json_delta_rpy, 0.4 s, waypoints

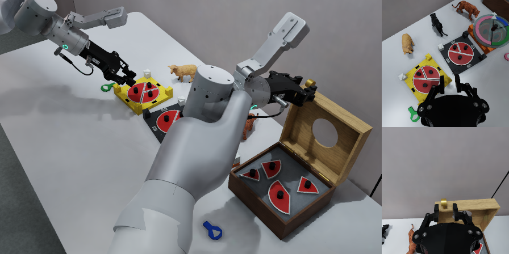R 722 -165 240, 94 3 -35, 3 -100 -1, 29. L 525 198 121, 61 -39 -69, -54 -84 0, 22. Camera 203 -529 717, 41 58 -70, 82 -57 0

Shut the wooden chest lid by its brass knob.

{"right": {"position": {"x": 29.7, "y": 2.1, "z": -11.4}, "rotation": {"roll": -0.1, "pitch": 0.1, "yaw": 0.2}, "grip": 0.43}, "left": {"position": {"x": 0.0, "y": 0.1, "z": 0.0}, "rotation": {"roll": 0.1, "pitch": 0.0, "yaw": -0.1}, "grip": 0.32}}
